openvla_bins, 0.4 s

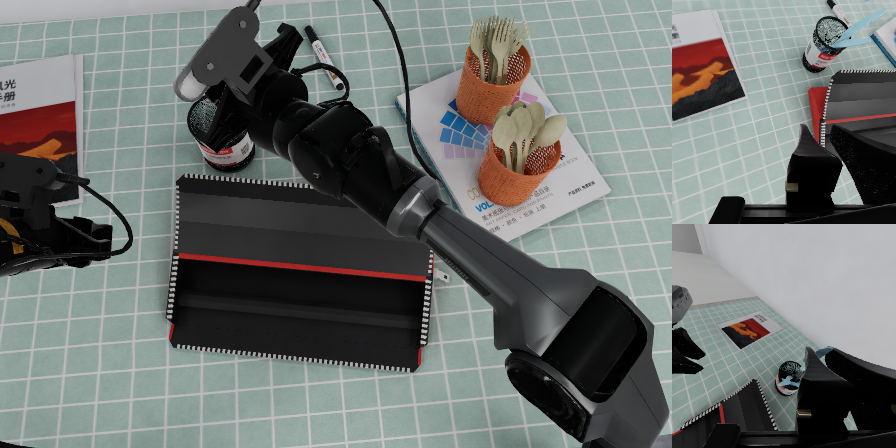R -133 -166 604, -67 -43 60, 58 -81 8, 17. L -295 9 682, 24 -11 96, 96 15 -22, 32. Camera 785, -1 -38 -92

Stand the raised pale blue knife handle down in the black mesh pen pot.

113 120 143 120 131 127 0 106 133 132 134 117 142 80
